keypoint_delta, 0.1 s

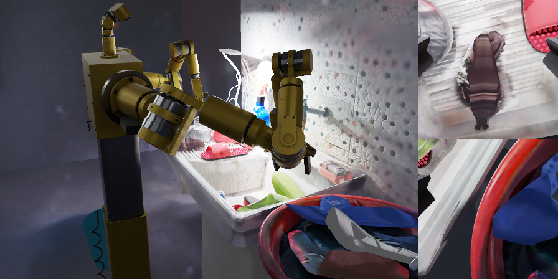R 273 524 1119, 22 97 13, 84 -11 -53, 91. L -34 564 1821, 15 99 2, 16 0 -99, 89. Camera 881, 0 34 94, 100 0 0

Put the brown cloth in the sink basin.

R500500500500500500500500500 L498500505500500495498500504
